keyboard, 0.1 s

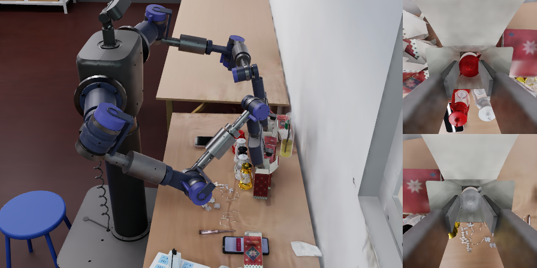R 237 1161 1446, 21 98 -2, -15 1 -99, 32. L 283 1162 1702, 21 98 -3, -12 0 -99, 30. Camera 1290, 0 56 83, 100 0 0

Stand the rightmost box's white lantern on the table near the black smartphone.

R> w1 x2
